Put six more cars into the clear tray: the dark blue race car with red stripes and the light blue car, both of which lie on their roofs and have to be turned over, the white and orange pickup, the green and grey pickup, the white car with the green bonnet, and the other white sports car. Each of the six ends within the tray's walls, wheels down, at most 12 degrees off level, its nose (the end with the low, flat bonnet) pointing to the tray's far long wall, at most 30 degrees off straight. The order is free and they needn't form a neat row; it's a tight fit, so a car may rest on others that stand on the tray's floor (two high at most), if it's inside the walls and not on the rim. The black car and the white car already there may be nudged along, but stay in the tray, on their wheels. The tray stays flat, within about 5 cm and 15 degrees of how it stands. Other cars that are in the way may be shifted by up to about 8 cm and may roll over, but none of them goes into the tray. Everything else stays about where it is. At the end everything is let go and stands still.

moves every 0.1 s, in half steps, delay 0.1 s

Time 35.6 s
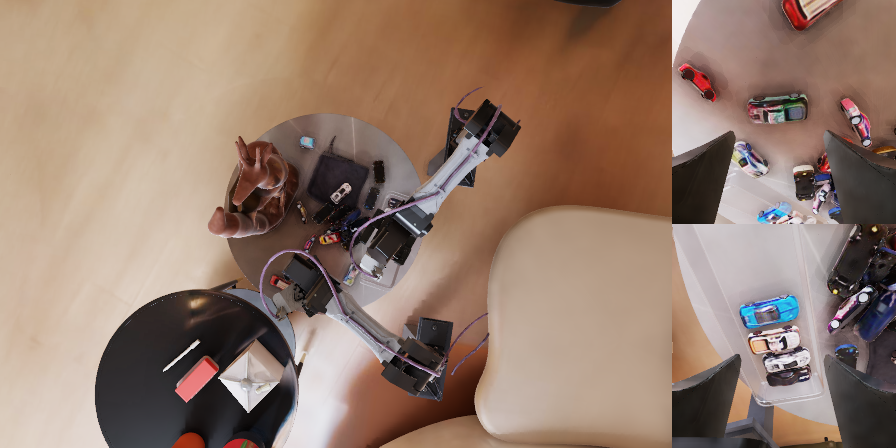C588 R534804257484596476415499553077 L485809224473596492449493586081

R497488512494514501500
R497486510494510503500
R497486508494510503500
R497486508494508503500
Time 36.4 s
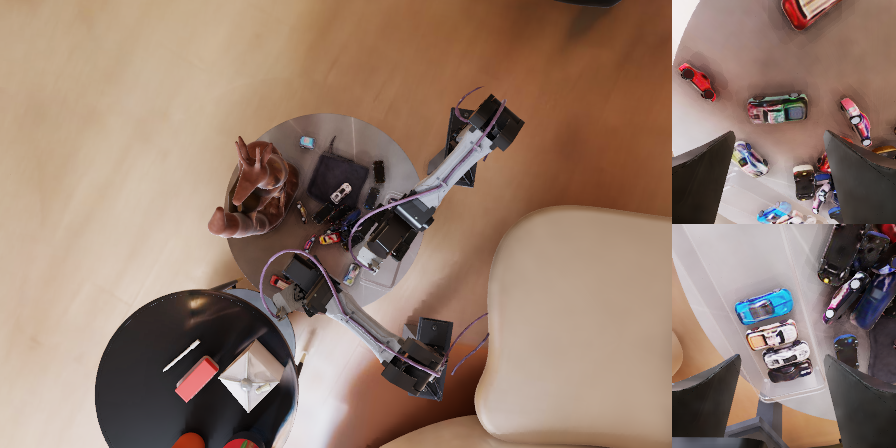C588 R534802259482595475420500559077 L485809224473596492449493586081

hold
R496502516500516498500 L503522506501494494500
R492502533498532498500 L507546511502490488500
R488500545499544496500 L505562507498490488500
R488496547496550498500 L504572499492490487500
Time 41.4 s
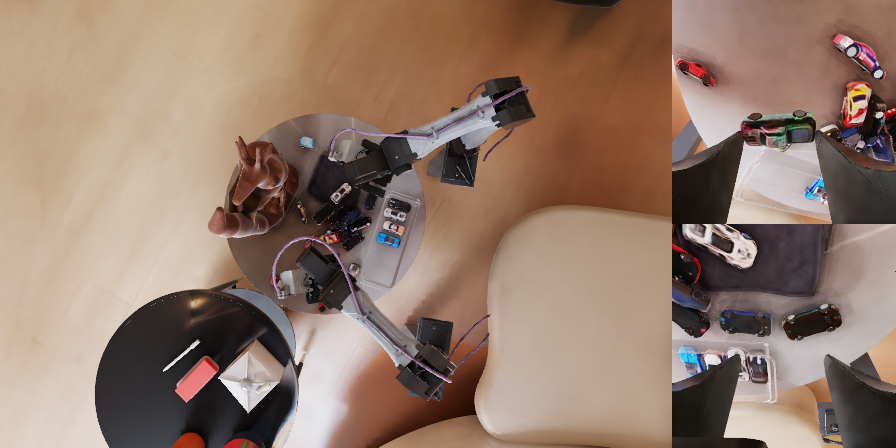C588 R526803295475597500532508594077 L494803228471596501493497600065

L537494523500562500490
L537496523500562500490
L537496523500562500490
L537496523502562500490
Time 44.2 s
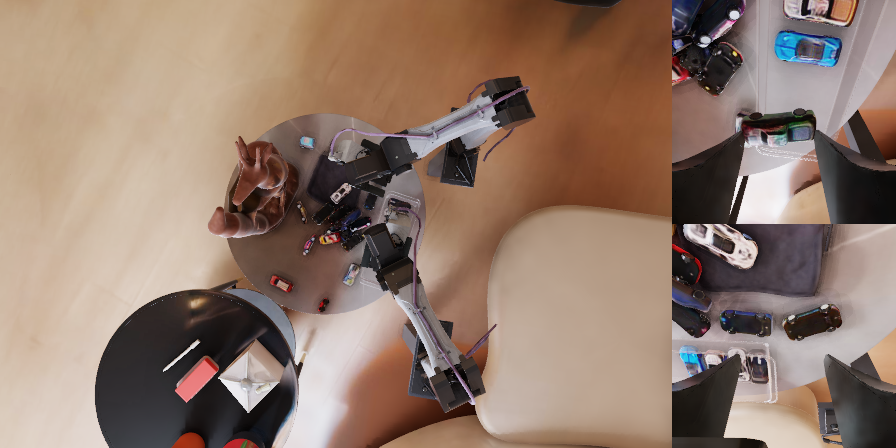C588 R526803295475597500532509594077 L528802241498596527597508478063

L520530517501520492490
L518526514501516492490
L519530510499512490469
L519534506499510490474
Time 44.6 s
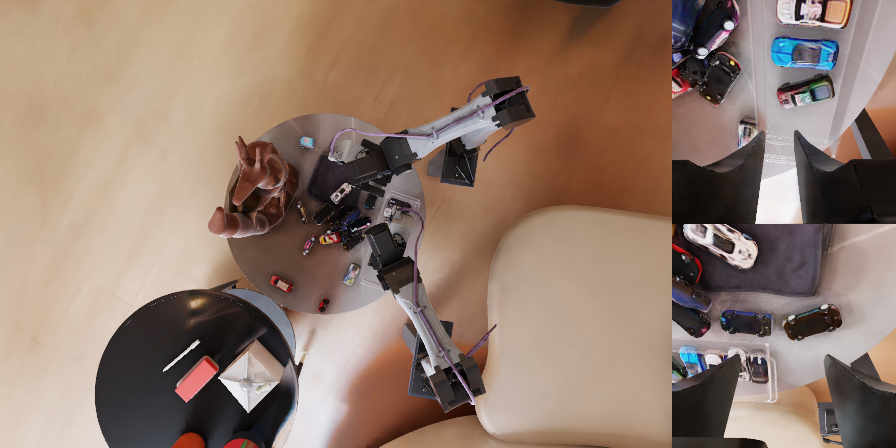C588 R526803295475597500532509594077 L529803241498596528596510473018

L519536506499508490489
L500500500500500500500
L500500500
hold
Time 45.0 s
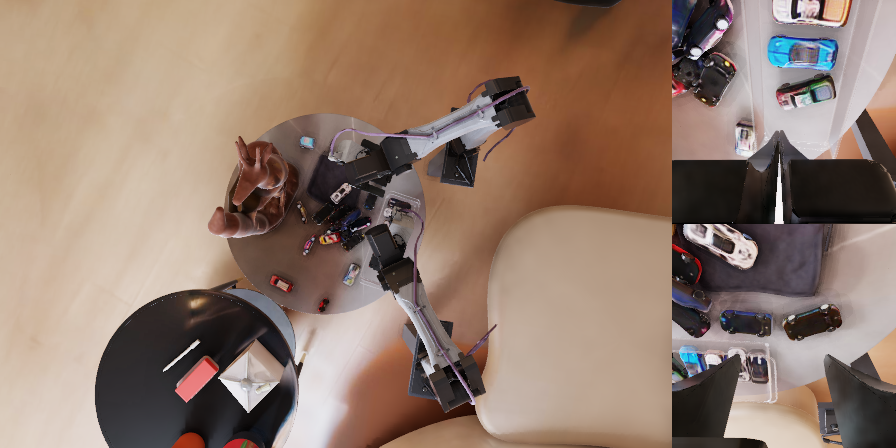C588 R526803295475597500532509594077 L529805241499596527596509472000

L501498506
L503500506
L503500506
L503500508
L503500508504458482540
L503500506506412469540
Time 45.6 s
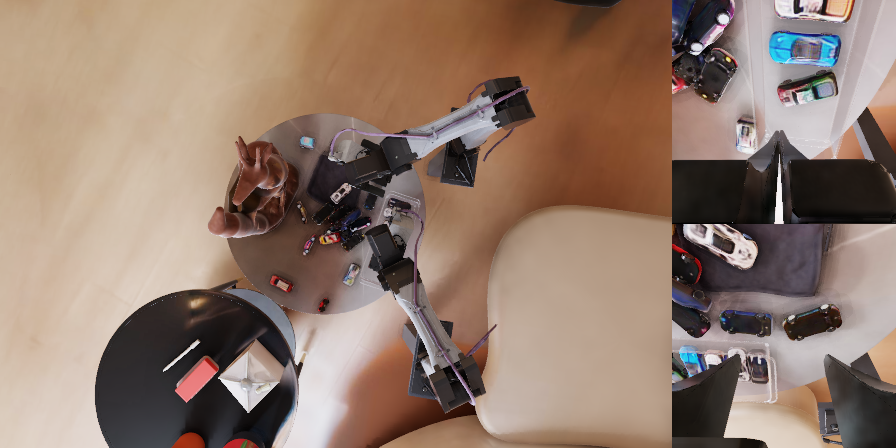C588 R526803295475597500532509594077 L528805240497596527596510474006

L507500511506376456528
L504500515506356450500
L506500519507348448500
L506500519507344446500
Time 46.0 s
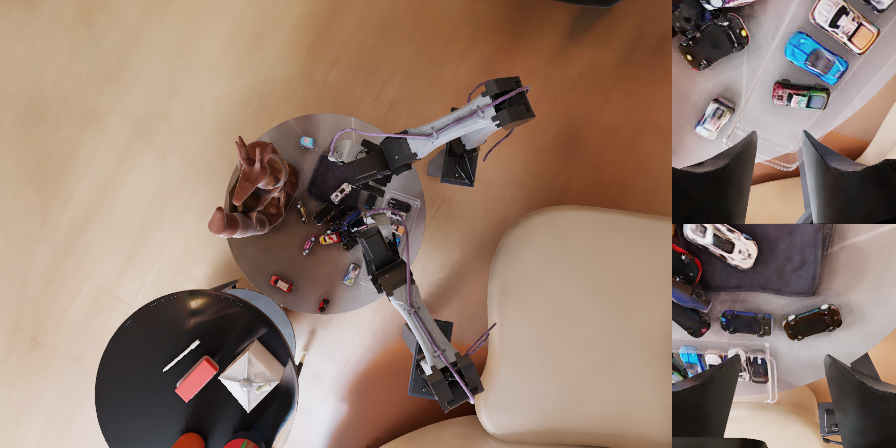C588 R526803295475597500532509594077 L529805239497596527592492538040

L505500521507344444500
L505500521507342444500
L514510516502374466500
L525520509495408489500
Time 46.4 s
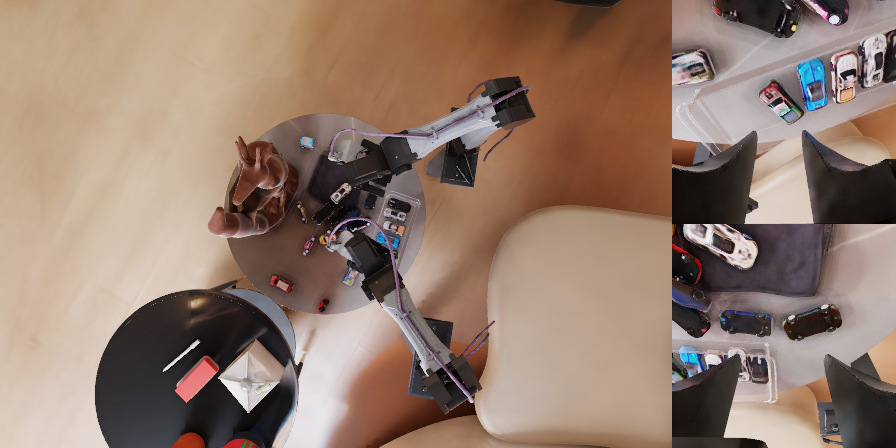C588 R526803295475597500532509594077 L529804241497596529546476586040

L520514504494444499500
L514510502491458509500
L504512499488466513500
L507518495486470512500
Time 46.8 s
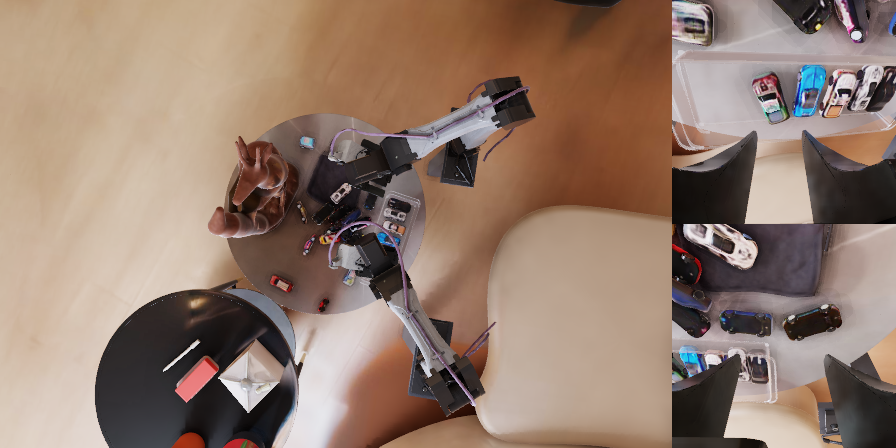C588 R526803295475597500532509594077 L532806241491597523517478596040

L505518493486474512500
L502514496488474515500
L502510502488472517500
L501508506488470519500
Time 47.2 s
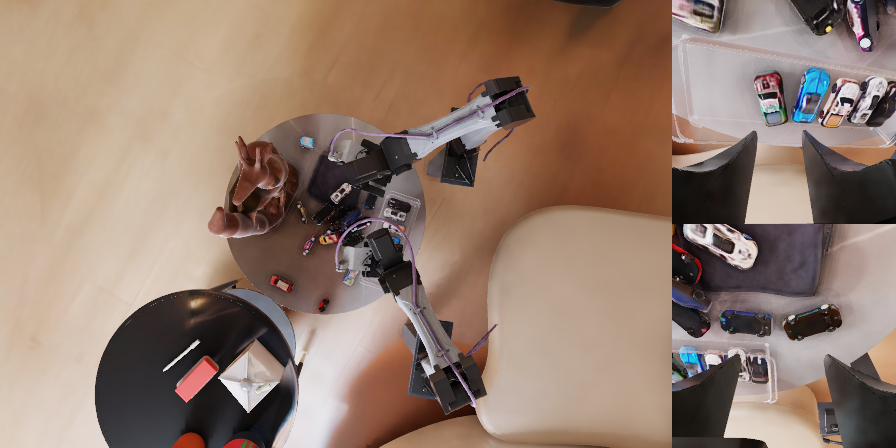C588 R526803295475597500532509594077 L534808242482597517508484598040

L495508505490476517500
L489506509495482511500
L485504508497490508500
L489504507497494506500
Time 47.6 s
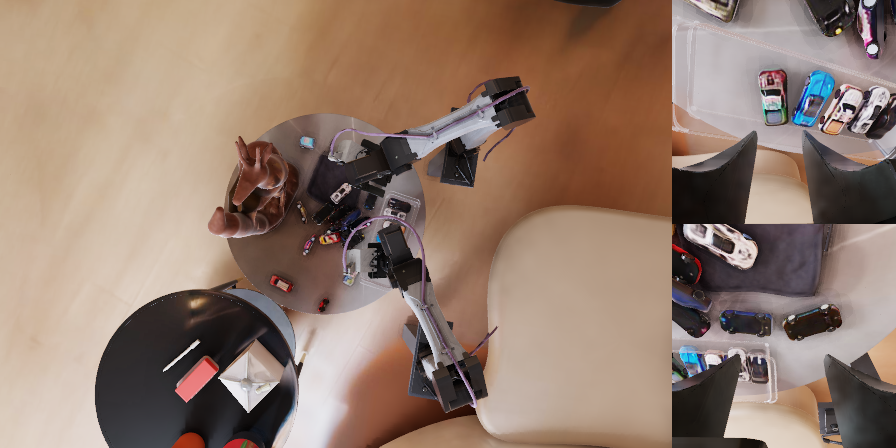C588 R526803295475597500532509594077 L535808241475596512499487599040

L491506507
L493506507
L495504507
L497500508
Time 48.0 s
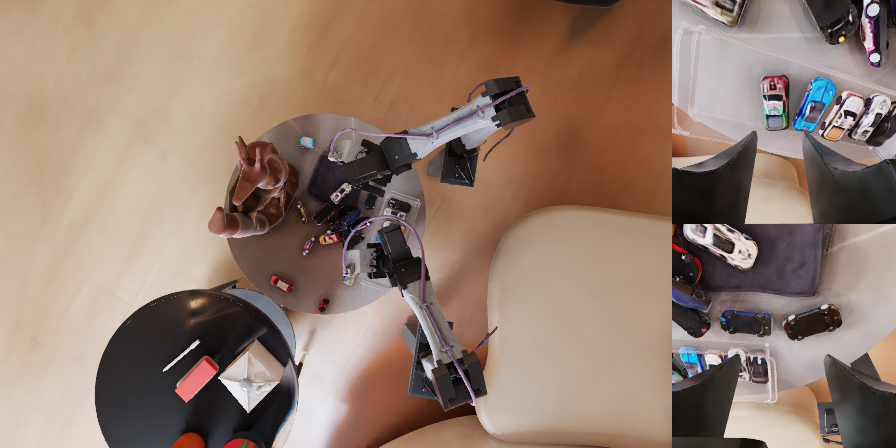C588 R526803295475597500532509594077 L534809241473596510497489599040

L497496508
L499498504
hold
hold
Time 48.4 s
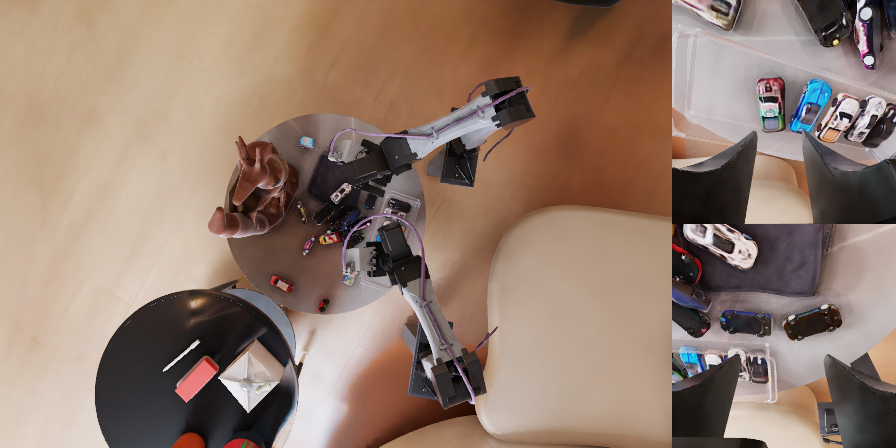C588 R526803295475597500532509594077 L534808242472596510497489599040

hold
L498518498494502499500
L494536497488506498500
L496544498486504498500
L496538501490502499500
L495526505494500499500
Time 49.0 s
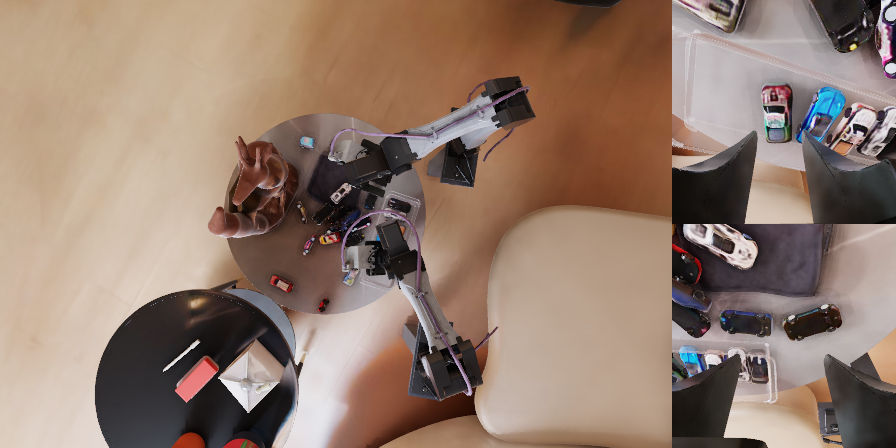C588 R526803295475597500532509594077 L534814241474597504497495600040

L495522505
L497520506498502500500
L498520502
L500520500496502499500
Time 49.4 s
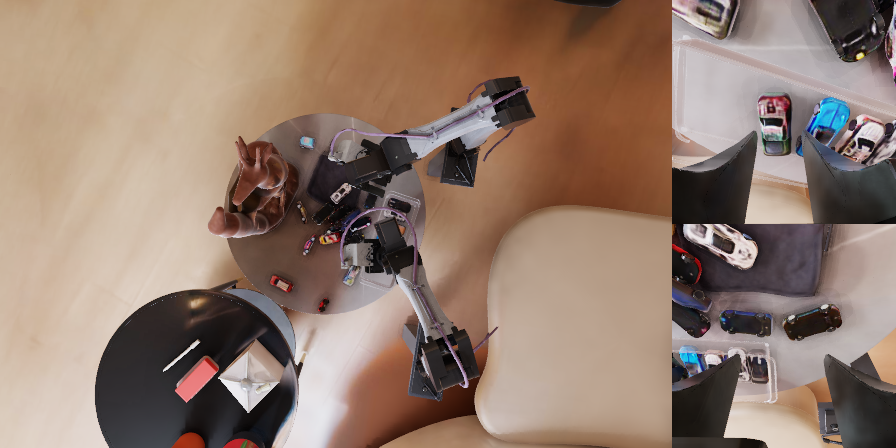C588 R526803295475597500532509594077 L533818242475597502497498600040

L500518498
L501516494494502497500
L503514490494502497500
L503508492
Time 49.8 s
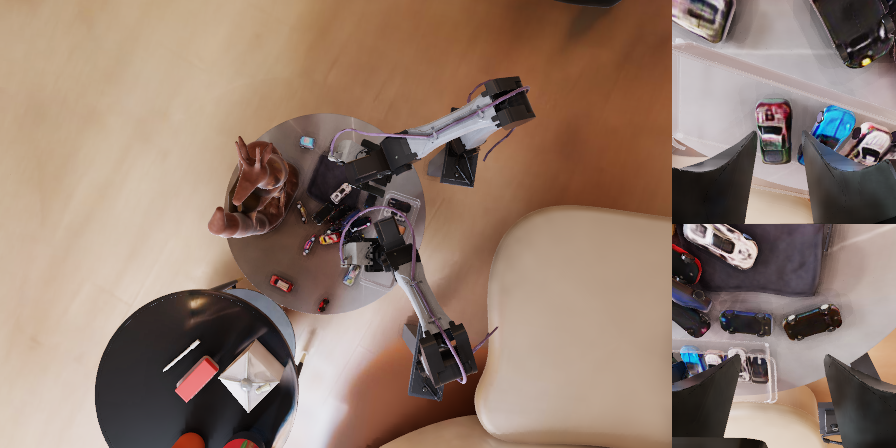C588 R526803295475597500532509594077 L533821242475597499497500600040

L503504494
L503504494
L503504494
L503504494
L503504494496502499460
L501504494496500499460
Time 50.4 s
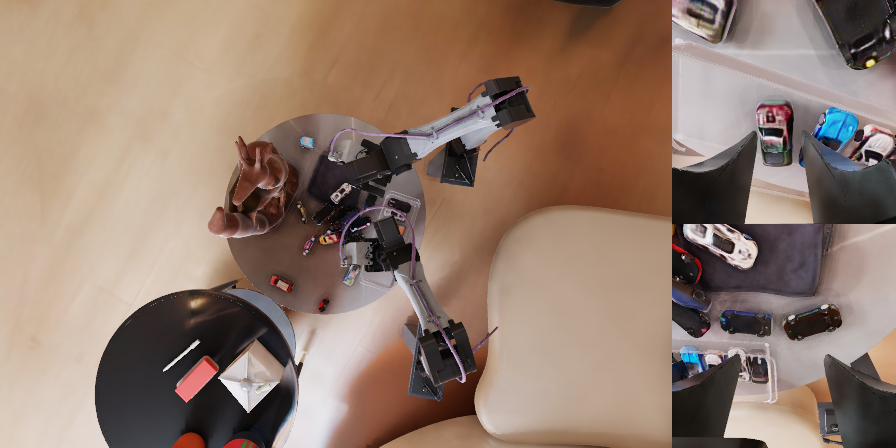C588 R526803295475597500532509594077 L533821242475597499497500600026

L501502496498500500474
L500502498498500500473
L501502496498500500473
L500488500502500500490
L500476502506500503490
L495470507508516503490
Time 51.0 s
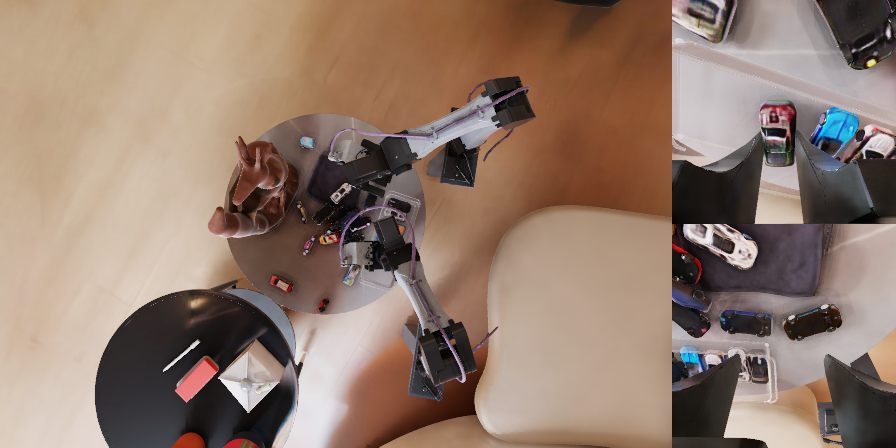C588 R526803295475597500532509594077 L533821242475597499497500600027

L492464515509530505490
L492458517509540505490
L493454521512546503490
L494458519510546503490
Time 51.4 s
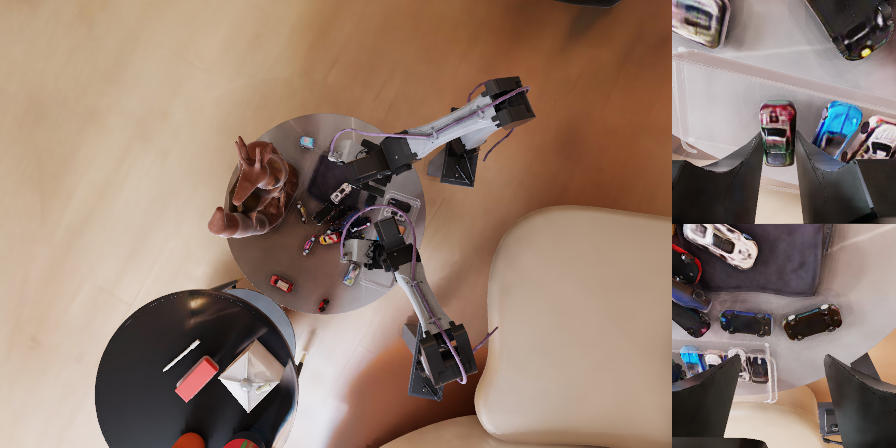C588 R526803295475597500532509594077 L533819241475597501512502599027

L492462517508544503490
L492466515508530503490
L494468517510518501490
L496468520512510502490
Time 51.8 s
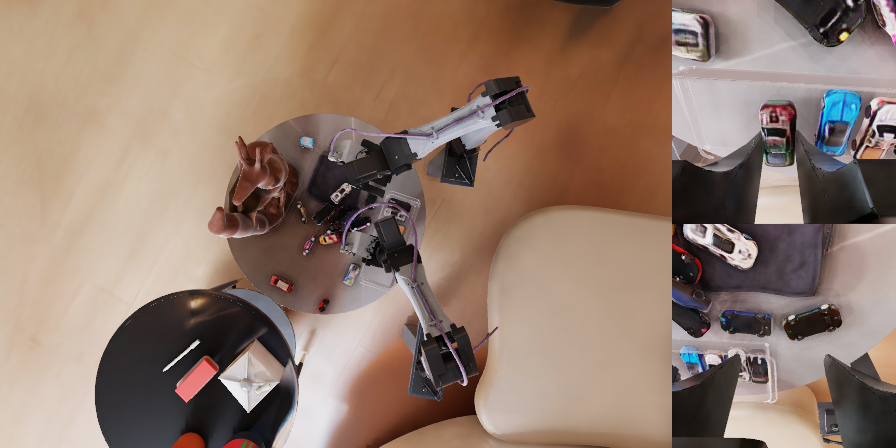C588 R526803295475597500532509594077 L533819241475597502528505596027

L496470520514506502490
L496470520514504502490
L496472520514502500490
L496476518512502500490
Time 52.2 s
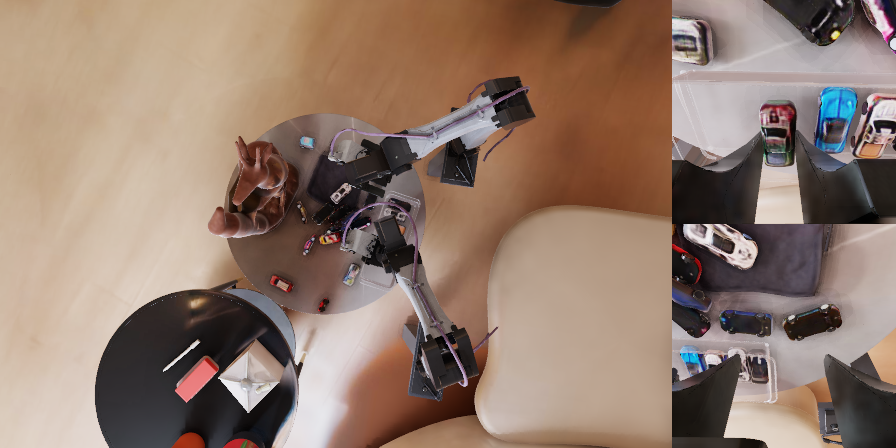C588 R526803295475597500532509594077 L533817241475597505531504595027

L498484512508500499490
L499494506
hold
hold
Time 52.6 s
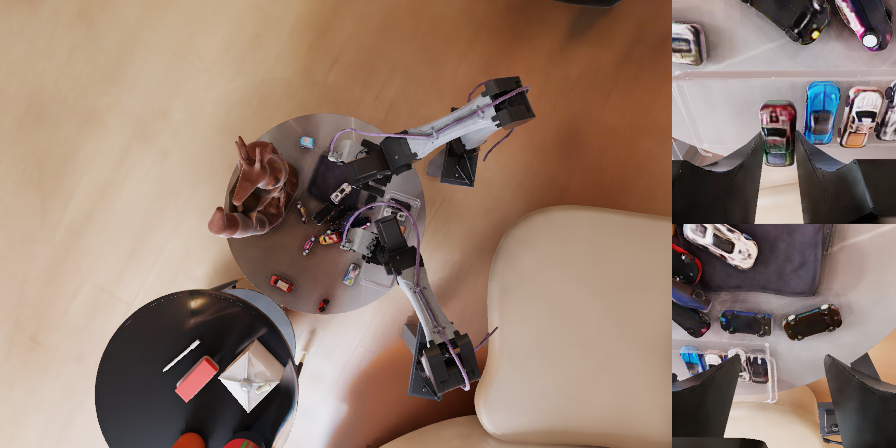C588 R526803295475597500532509594077 L533815243475596509532500595027

hold
hold
L496518498496500501490
L493536495490498503490
L497544494488500498490
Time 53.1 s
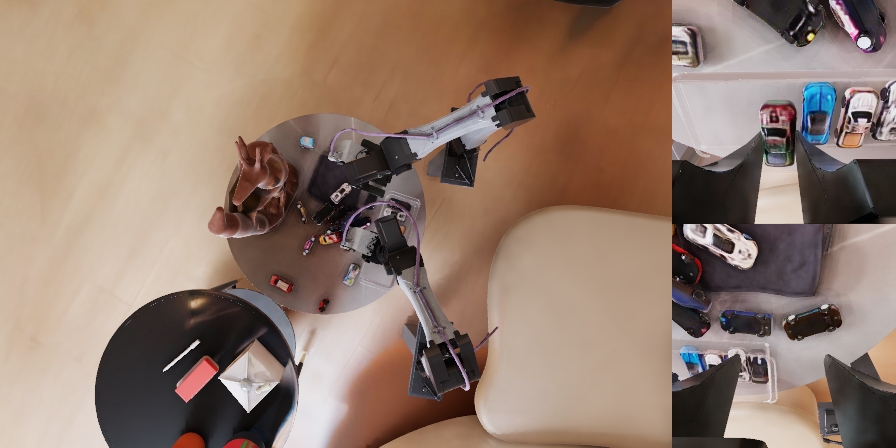C588 R526803295475597500532509594077 L533815244475596510532498595027

L502552488484500496490
L503542494491500495490
L504532501495500495490
L507526505499498494490
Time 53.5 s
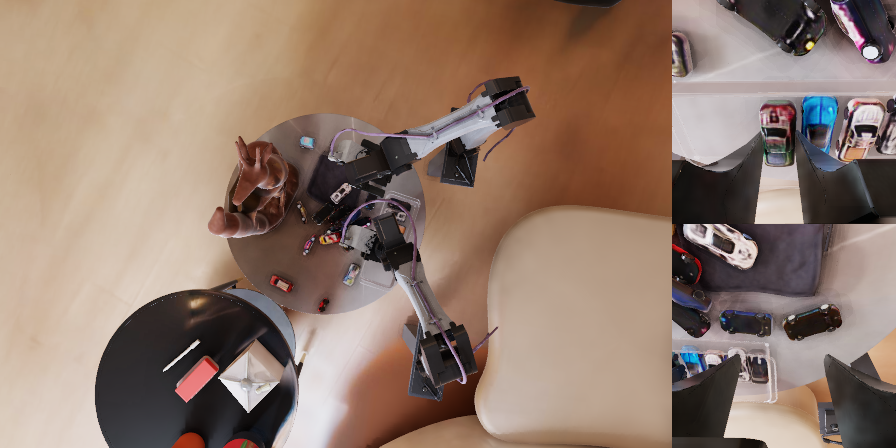C588 R526803295475597500532509594077 L532819245476597509532499595027

L509524505499496492490
L511518509503498492490
L511510511505500493490
L509512505503500494514
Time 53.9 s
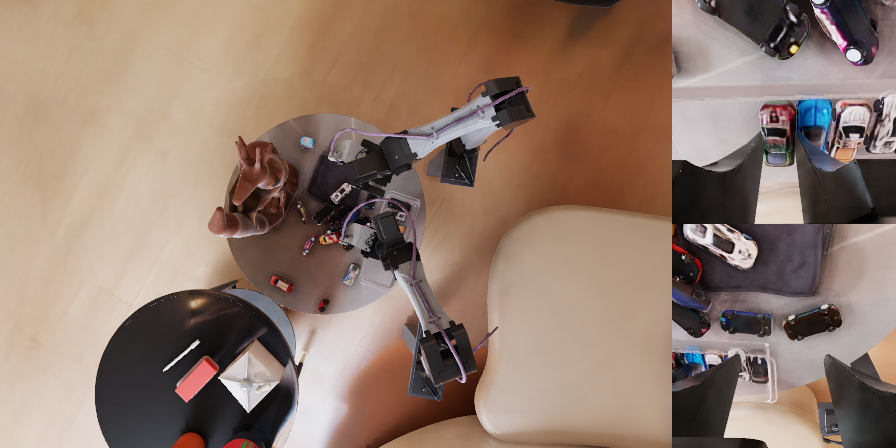C588 R526803295475597500532509594077 L533819248477597513533495594027

L508512499499498496507
L507512495497498496505
L505512493496498498500
L505512493
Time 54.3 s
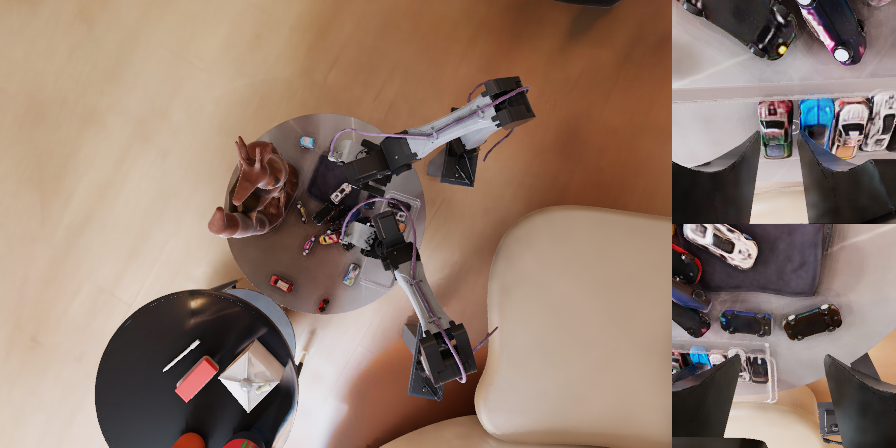C588 R526803295475597500532509594077 L533819249478597515533493594033

L505514493494498497500
L505512493
L505512493
L505512493
L505504491
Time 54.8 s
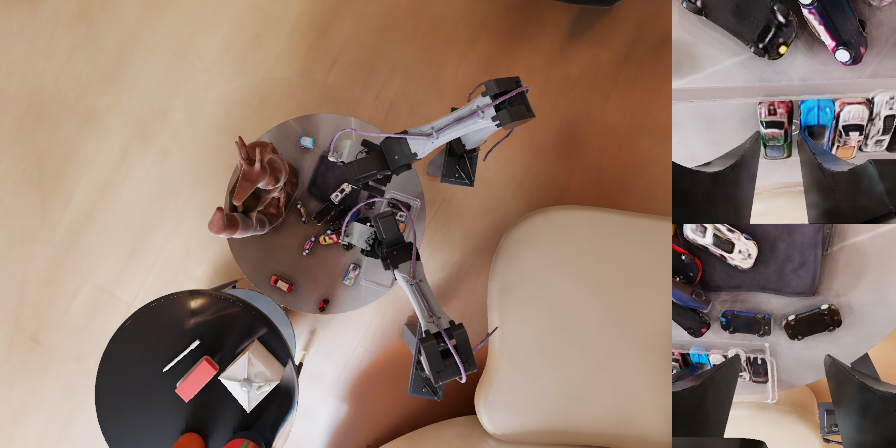C588 R526803295475597500532509594077 L533819249479597514532493595033

L505494489
L503480488500500500500
L503464492506500503500
L501444496511502505500
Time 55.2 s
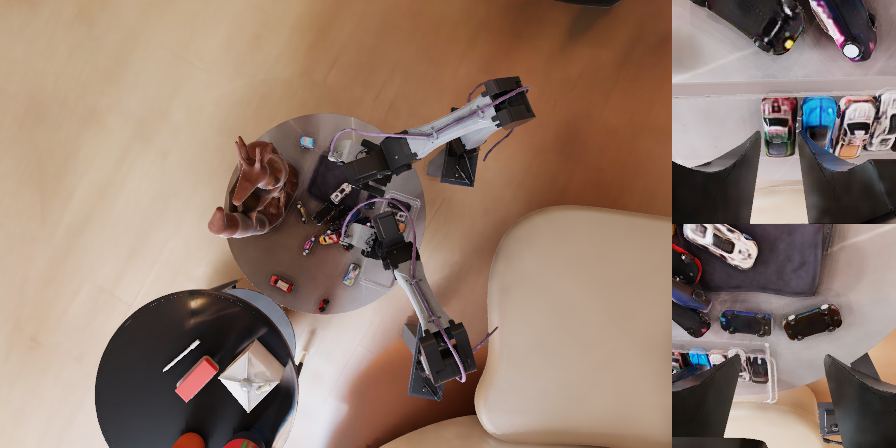C588 R526803295475597500532509594077 L534819247480597512531495595033

L498424502519502508500
R491494473 L495418491513500508500
R483486445 L492420481503500508500
R478484437 L488432482501500508500
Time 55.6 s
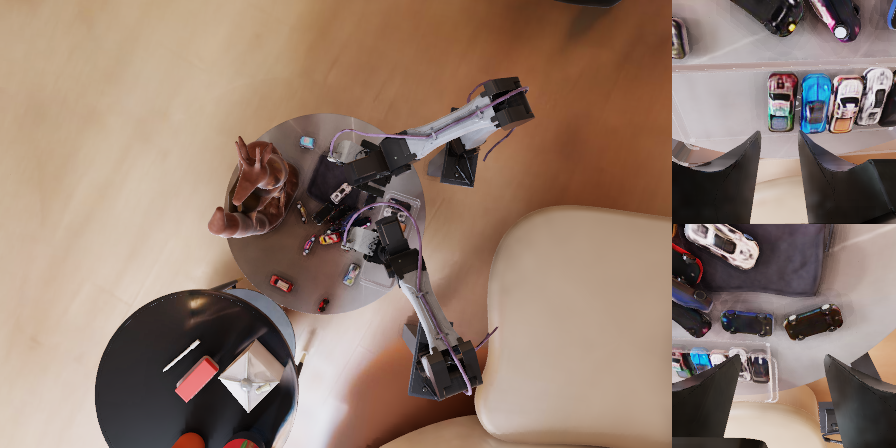C588 R525803293476597500532508594077 L535810245479597515532492595033

R480496447 L476438481500500514500
R484508464501506504500 L472446470498500516500
R487514472501506504500 L470452468498500518500
R485512474501504506500 L469456472498502518500
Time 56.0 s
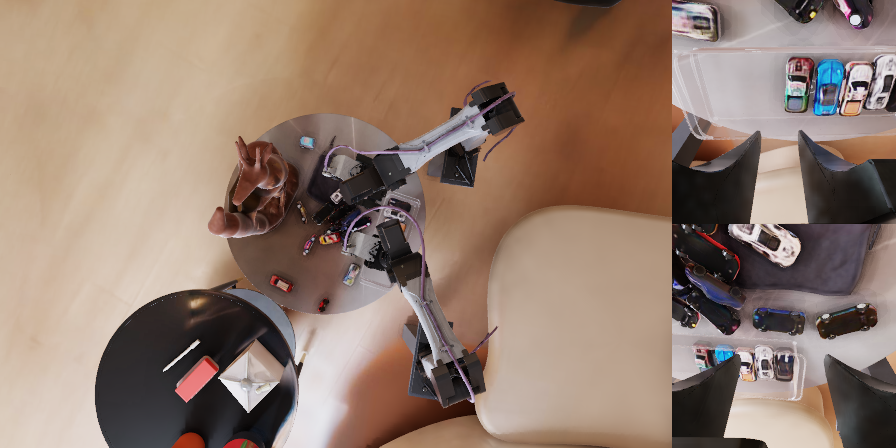C588 R523803284476597498531509595077 L534804240477597511530497595033

R484508480501504506500 L473462476498502516500
R489510489 L477468487500502514500
R495512495503502504500 L481474494502502512500
R500514500 L482476498503504510500
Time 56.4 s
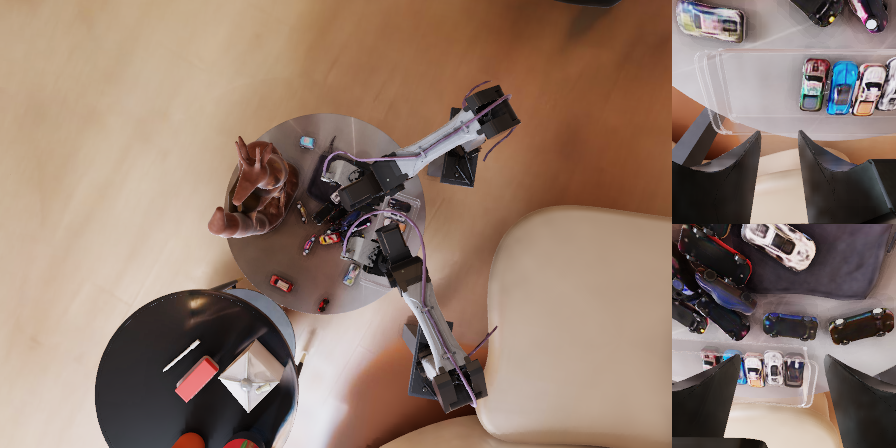C588 R521804282475597498532510594077 L533802238474596508530500595033

R505520505504502499500 L484476498503504510500
R511526507506502497500 L486476498505502509500
R515530510506502497500 L486476498505502509500
R515526510506502497500 L488480498503502508500
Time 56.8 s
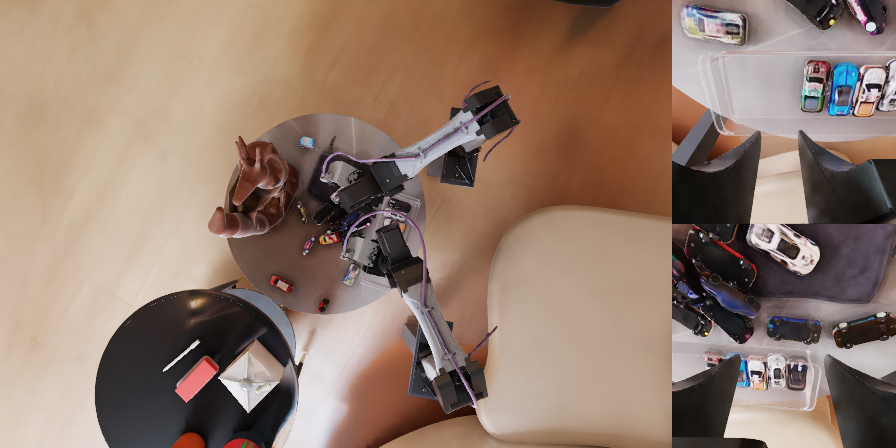C588 R521805281474596498532511594077 L532800237472596509531500595033

R517524510506502497500 L492488499
R515520510506502497500 L496496499
R515520510506502497500
R515520510506500497500
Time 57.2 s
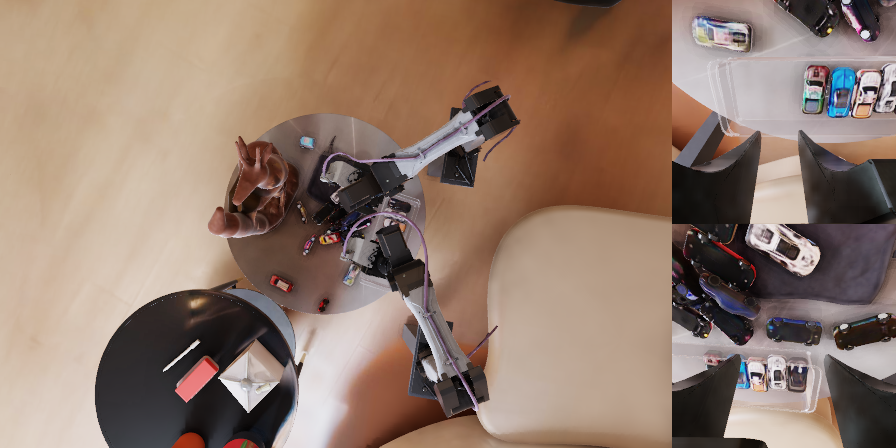C588 R521805281474596498532511594077 L531799237469595510532500595033

R515520510506500497500
R511516507
R505510505
R502504502
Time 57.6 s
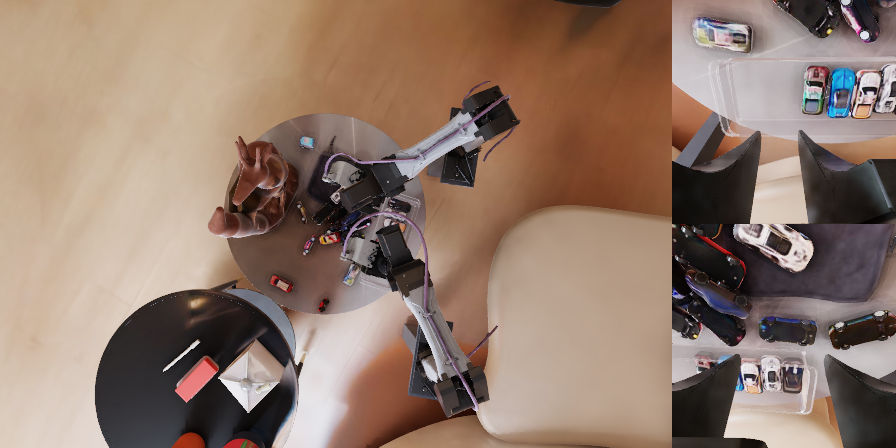C588 R523807282475597500532508594077 L530799237469595510532500595033

hold
hold
hold
R507522495501492492500
R511542489500482484500
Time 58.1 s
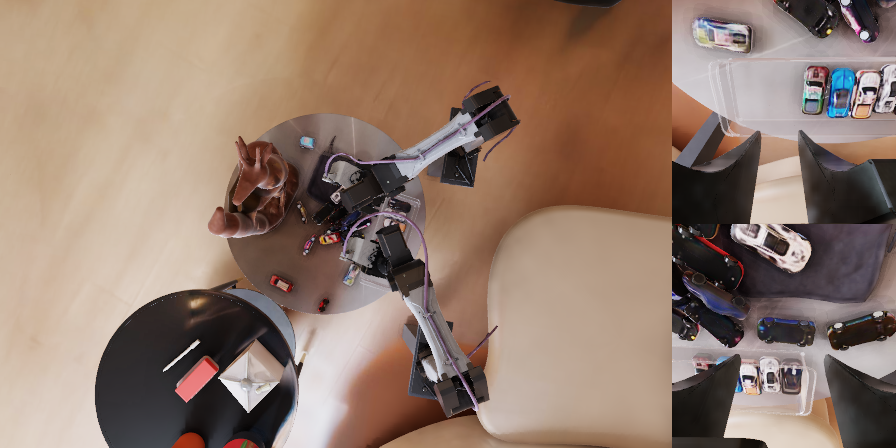C588 R523808282475597501532508594077 L530798237469595510532500595033

R509550493502486484500
R509542495502490486500
R504528497501494490500
R503522494499496492500
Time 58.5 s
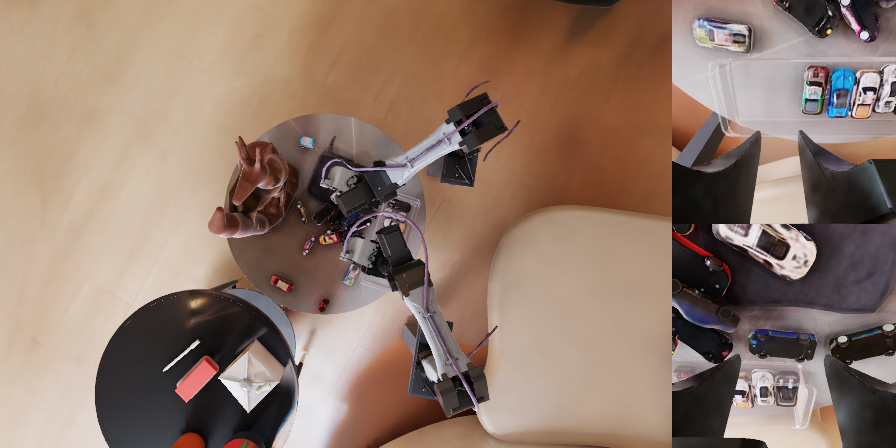C588 R523816283483598504529502596077 L530798237469595510532500595033

R501520494499496494500
R499518492499496496500
R501514494499496496500
R503514494499496494500
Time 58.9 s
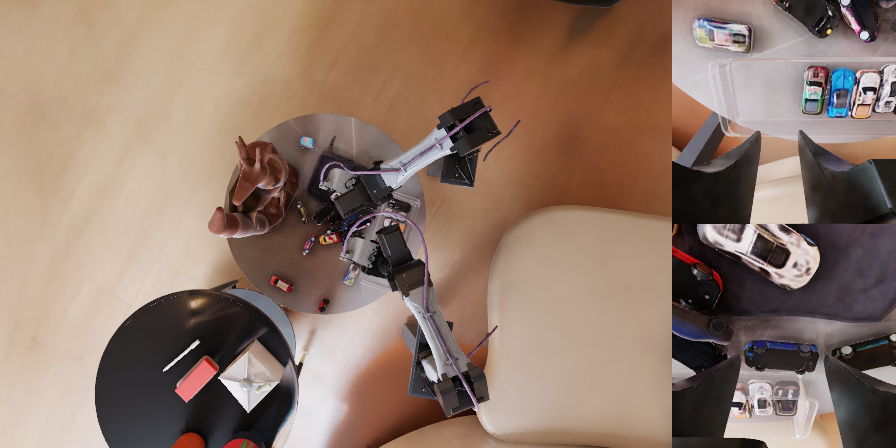C588 R523819282485599505529500596077 L530798237469595510532500595033

R503510494497496496500
R501508494
R501502494
R503500494
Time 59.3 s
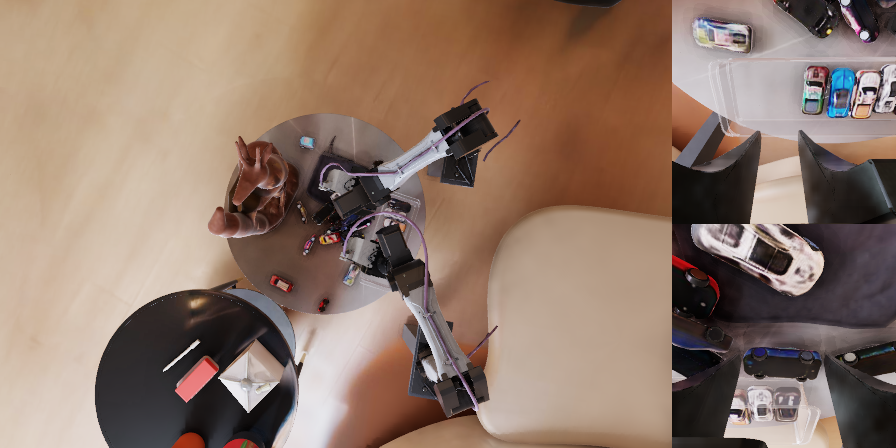C588 R523821282485599505529499596077 L530798237469595510532500595033

R503500494
R503500494
R502500496
R501498496498498498460
R500498498498500498460
